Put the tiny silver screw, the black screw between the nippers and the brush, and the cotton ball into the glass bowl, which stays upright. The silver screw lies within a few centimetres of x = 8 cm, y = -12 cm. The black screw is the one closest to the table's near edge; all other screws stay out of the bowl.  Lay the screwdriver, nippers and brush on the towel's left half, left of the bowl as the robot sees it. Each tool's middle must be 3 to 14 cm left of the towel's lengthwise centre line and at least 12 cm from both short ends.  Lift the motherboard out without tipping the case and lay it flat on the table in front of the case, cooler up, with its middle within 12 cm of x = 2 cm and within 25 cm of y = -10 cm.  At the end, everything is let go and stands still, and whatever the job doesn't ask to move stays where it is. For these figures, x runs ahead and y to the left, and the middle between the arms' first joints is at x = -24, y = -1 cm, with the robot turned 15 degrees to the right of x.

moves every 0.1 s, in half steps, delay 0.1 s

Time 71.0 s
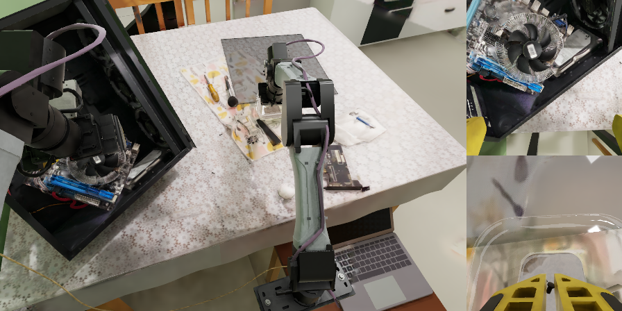C552 R532676443498587549600499505006 L436605334487587548595498530094

hold
hold
hold
R500498500500500500514
R500498500500500500508
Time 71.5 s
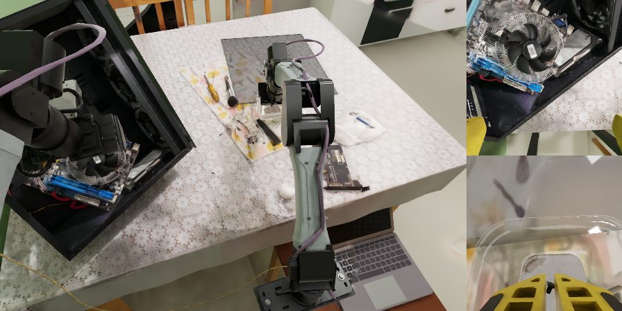C552 R532676444498587549600499506008 L436605334487587548595498530094

hold
hold
hold
hold
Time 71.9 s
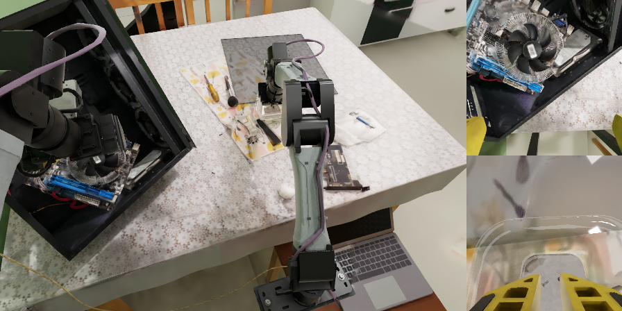C552 R532676444498587549600499506014 L436605334487587548595498530094

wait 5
R500484500
R500470500
R500436500
R500404500
R502396476
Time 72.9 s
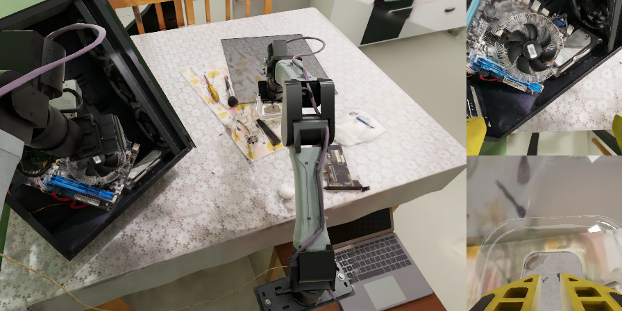C552 R532672444498587549600499506014 L436605334487587548595498530094

R503404443
R504428404496500501500
R505434390498500500500
R505438382
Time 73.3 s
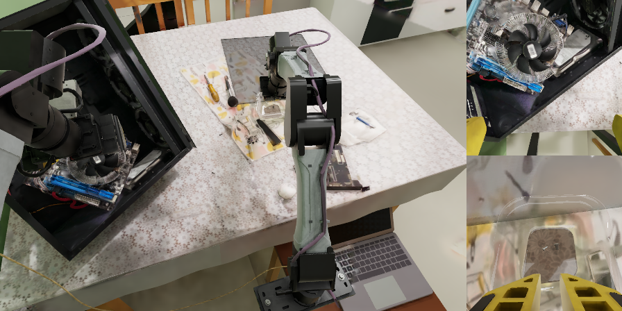C552 R533665434498590544600499506014 L436605334487587548595498530094

R505442382508502500500
R505448376510502500514
R505448376512502501514
R506452372512502501528
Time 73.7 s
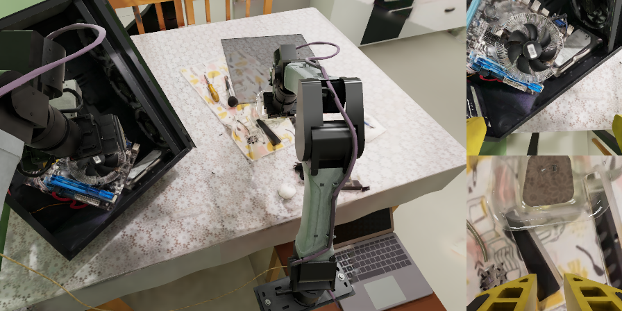C552 R534662411498592540600499506023 L436605334487587548595498530094

R506456370510502500520
R507462368510504500525
R508468364508504500516
R507472360506504501509
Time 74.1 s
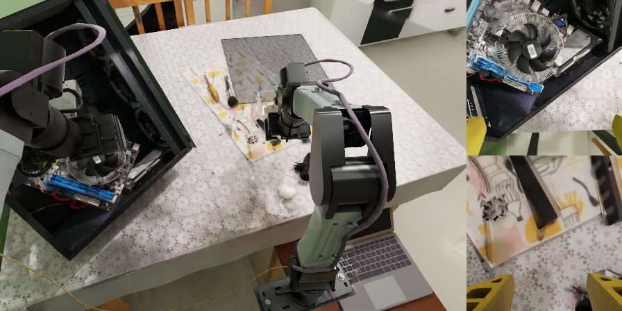C552 R536659387498591540600499506058 L436605334487587548595498530094

R505476357502504500500
R505484359
R505492359496504499500
R504520388494504499500
